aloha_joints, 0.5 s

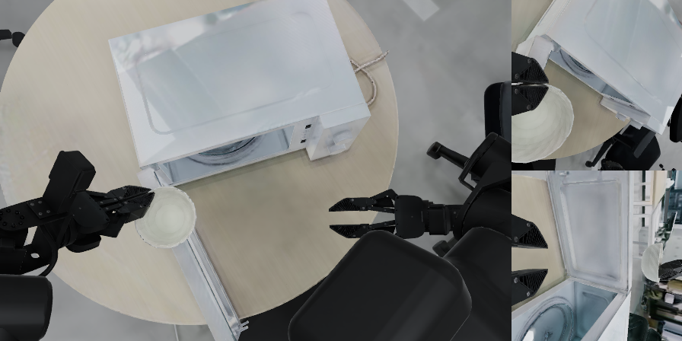R joints 43 -106 46 -144 -9 -27 -49, 174 -140 219, 64 67 -37, 75 -64 15, 26. L joints -80 59 -65 -117 52 58 -59, 409 99 327, -8 -65 -75, -99 -7 16, 5. Camera 184 55 1097, 17 -16 -97, -67 -74 0
[-1.400, 1.022, -1.139, -2.041, 0.914, 1.016, -1.021, 0.05, 0.744, -1.848, 0.799, -2.515, -0.155, -0.471, -0.853, 0.24]

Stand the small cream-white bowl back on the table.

[-1.327, 1.234, -1.218, -1.921, 0.774, 0.723, -1.171, 0.00, 0.744, -1.848, 0.800, -2.514, -0.155, -0.471, -0.853, 0.24]
